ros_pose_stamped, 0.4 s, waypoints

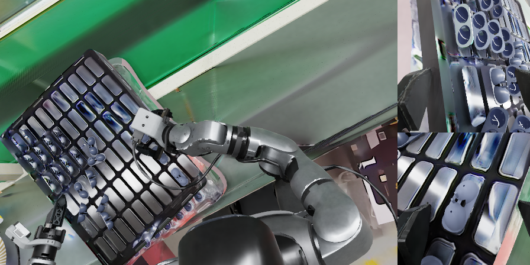R 309 176 111, 42 69 -58, 77 -62 -17, 80. L 204 436 127, 85 -22 -47, 17 -74 65, 80. Camera 137 -50 864, 16 13 -98, -31 -94 -18
right_pose: {position: {x: 0.3086, y: 0.1764, z: 0.1115}, orientation: {x: -0.818, y: -0.350, z: -0.372, w: 0.264}}
right_gripper: {position: 0.0798}
left_pose: {position: {x: 0.2037, y: 0.4365, z: 0.1272}, orientation: {x: 0.821, y: 0.247, z: 0.441, w: 0.266}}
left_gripper: {position: 0.0798}

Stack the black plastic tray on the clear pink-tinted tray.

right_pose: {position: {x: 0.3078, y: 0.1737, z: 0.1243}, orientation: {x: -0.816, y: -0.360, z: -0.356, w: 0.278}}
left_pose: {position: {x: 0.1946, y: 0.4479, z: 0.1345}, orientation: {x: 0.839, y: 0.232, z: 0.425, w: 0.246}}
